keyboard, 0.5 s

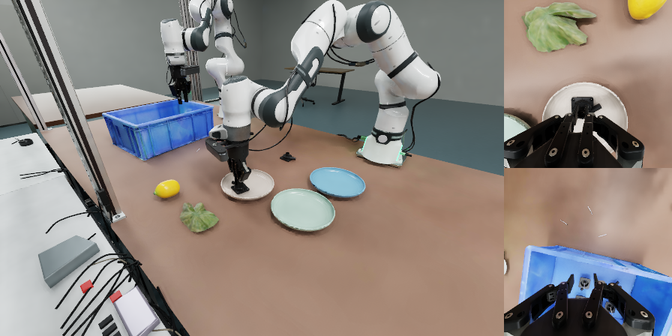R -359 254 1160, 2 100 0, -40 1 -92, 47. L -49 438 667, 0 100 1, -54 -1 84, 18. Camera 479, 0 49 87, 100 0 0

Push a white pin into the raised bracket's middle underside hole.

R> d50 f11 s29 q5 x1 L> r14 x18
